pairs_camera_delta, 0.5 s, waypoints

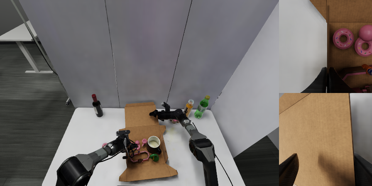R 111 174 1031, -71 13 70, 67 43 60, 67. L -87 354 853, -3 50 87, 99 -7 8, 3. Camera 945, 1 -71 -71

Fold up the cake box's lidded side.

R: position x=-8 y=+9 z=-66 rotation rx=+19.4 ry=-4.5 rz=-18.2 grip=-1 | L: grip=-3
